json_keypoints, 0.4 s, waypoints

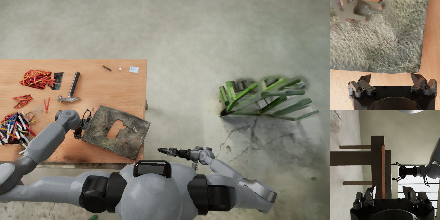R 223 19 10, 14 99 0, 0 0 100, 58. L 340 508 16, 4 17 -98, -96 26 0, 86. Camera 28 -38 1190, 37 2 -93, 1 -100 -2
{"right": {"points": [206.3, -99.5, 9.4, 223.4, 19.5, -28.9, 223.4, 19.1, 48.8]}, "left": {"points": [334.3, 487.2, 134.0, 288.5, 521.6, 16.0, 390.7, 493.6, 15.8]}}

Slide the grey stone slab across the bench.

{"right": {"points": [206.2, -99.4, 9.3, 223.3, 19.5, -28.9, 223.3, 19.1, 48.7]}, "left": {"points": [286.6, 431.7, 132.2, 235.2, 450.2, 13.0, 340.7, 442.0, 13.2]}}
